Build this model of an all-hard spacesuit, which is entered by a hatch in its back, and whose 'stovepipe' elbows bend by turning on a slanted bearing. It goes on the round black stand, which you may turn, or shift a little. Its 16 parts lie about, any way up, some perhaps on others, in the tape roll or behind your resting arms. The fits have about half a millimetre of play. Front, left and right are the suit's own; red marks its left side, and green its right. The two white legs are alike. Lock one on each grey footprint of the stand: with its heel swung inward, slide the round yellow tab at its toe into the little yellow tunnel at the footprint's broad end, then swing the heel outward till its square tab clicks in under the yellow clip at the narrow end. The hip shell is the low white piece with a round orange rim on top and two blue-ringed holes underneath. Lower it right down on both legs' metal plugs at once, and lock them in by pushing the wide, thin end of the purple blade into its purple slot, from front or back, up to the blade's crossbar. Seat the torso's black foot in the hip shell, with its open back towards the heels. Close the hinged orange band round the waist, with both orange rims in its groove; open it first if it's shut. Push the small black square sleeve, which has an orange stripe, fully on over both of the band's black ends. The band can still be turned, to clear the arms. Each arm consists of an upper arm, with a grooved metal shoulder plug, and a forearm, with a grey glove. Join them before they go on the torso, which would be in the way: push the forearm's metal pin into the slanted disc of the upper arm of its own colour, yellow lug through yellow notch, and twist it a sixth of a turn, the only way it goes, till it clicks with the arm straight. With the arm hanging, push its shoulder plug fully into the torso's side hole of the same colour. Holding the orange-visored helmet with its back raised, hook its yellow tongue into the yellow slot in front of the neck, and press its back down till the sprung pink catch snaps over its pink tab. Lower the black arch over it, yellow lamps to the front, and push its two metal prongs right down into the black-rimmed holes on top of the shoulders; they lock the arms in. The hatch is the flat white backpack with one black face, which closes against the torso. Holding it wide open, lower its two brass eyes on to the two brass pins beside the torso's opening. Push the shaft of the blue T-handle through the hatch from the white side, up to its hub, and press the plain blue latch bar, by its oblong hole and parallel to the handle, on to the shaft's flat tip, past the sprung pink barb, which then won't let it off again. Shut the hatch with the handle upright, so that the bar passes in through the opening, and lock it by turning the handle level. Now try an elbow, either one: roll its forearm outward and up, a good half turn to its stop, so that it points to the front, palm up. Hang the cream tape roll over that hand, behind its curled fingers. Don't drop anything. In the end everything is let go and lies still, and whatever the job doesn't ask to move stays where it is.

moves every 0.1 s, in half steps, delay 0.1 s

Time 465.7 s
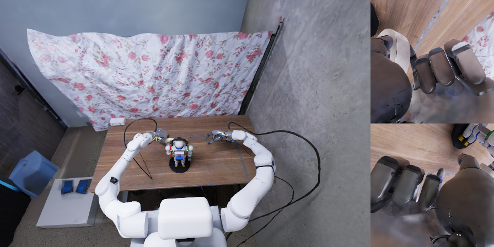C550 R547775434436569465512464407033e604696345 L461775431499600500519500598022e392729323

L499518490
L498510494
L498510498
L500512500
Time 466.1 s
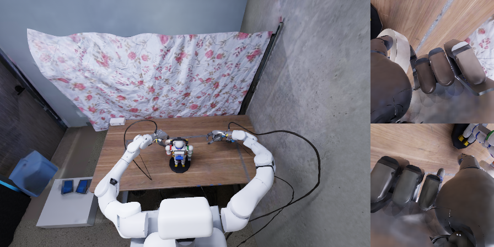C550 R547775434436569465512464407033e604696345 L460777430499600500519500598022e392730322

L500516500
L500520498
L502514498
L504508496
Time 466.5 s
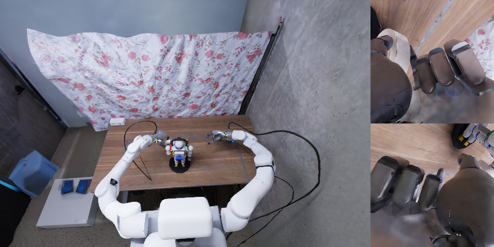C550 R547775434436569465512464407033e604696345 L460780430499600500519500598022e392730321

L504504498
L504504498
L504504498
L502504498
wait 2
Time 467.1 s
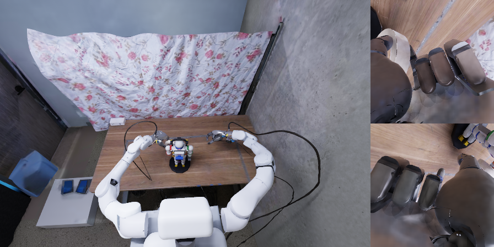C550 R547775434436569465512464407033e604696345 L460780430499600500519500598022e392731321

L500504500
L500506500
L500506500
L500506500
L500508500
L500508500
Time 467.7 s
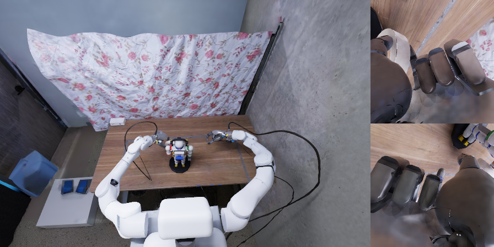C550 R547775434436569465512464407033e604696345 L460781430499600500519500598022e392731321

L500508500
L500506500
L500508500
L500510498
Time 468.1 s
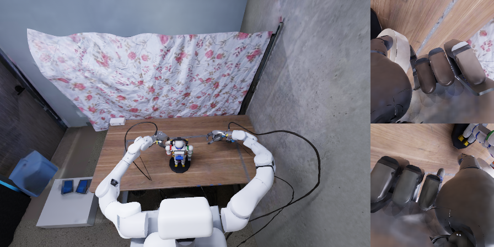C550 R547775434436569465512464407033e604696345 L460782431499600501519499598022e392731321

L500508498
L500500500
hold
hold
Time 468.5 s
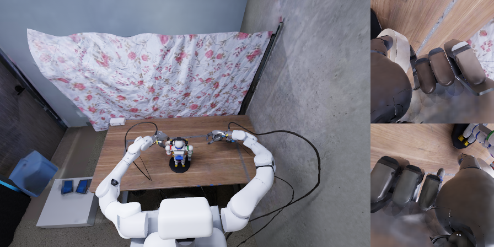C550 R547775434436569465512464407033e604696345 L460782431499600501519500598022e393731321

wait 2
L500502500500500500514
L500502500500500500507
L496500500500500500519
L490496501502500500515
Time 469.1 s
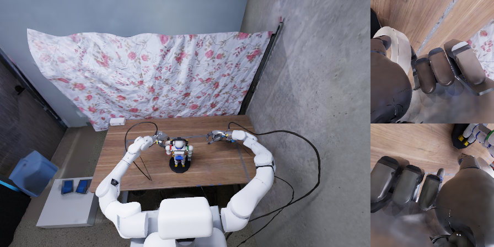C550 R547775434436569465512464407033e604696345 L461782430499600500519500598032e392731321

L490496501502500500507
L492496501
L498498502
L498498502
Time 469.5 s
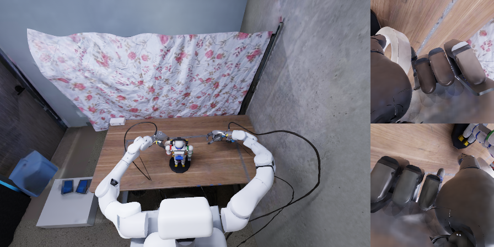C550 R547775434436569465512464407033e604696345 L460782431499600501519499598038e392731321

L496498502
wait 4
L474498502
L446496504
L427474507496500500500
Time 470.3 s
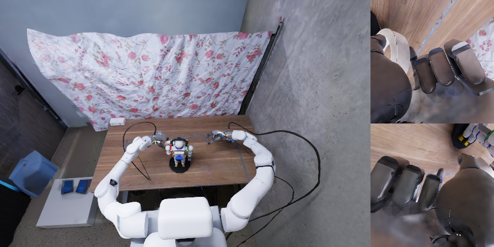C550 R547775434436569465512464407033e604696345 L455782430499600501520499598038e391729321

L429452507494502498500
L463418508494504498500
L496400502490506497500
L520388499492508495500
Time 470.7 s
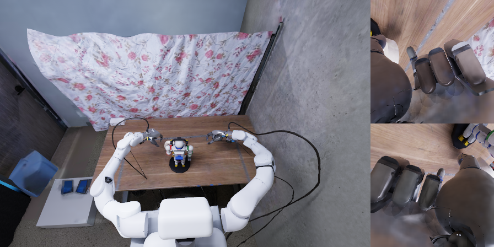C550 R547775434436569465512464407033e604696345 L448770429502600493523507597038e389723323

L520388501492508495500
L522390498492508495500
L522388498492508495500
L522390498492508495500
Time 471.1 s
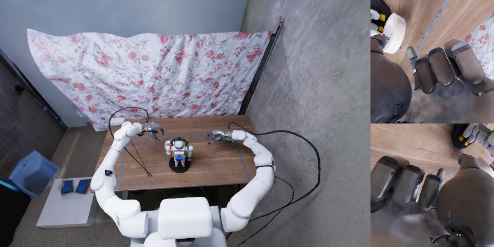C550 R547775434436569465512464407033e604696345 L452749427505599485529513595038e391715330

L522390498490508493500
L514432501494506496500
L506474506
hold
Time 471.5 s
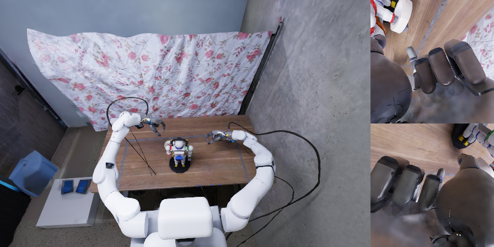C550 R547775434436569465512464407033e604696345 L455735427507598481533516593038e393709335

hold
hold
hold
hold
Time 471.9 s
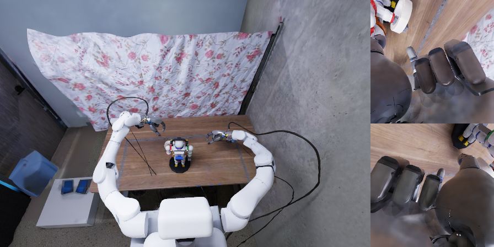C550 R547775434436569465512464407033e604696345 L455735427507598480534516593038e393709336

hold
hold
hold
hold
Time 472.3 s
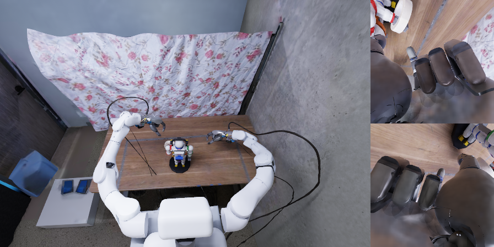C550 R547775434436569465512464407033e604696345 L455735427507598480534516593039e393709336

hold
hold
hold
hold
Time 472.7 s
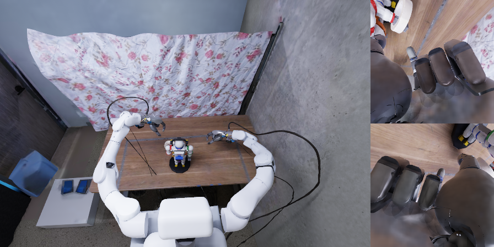C550 R547775434436569465512464407033e604696345 L455735427507598480534516593039e393709336

done
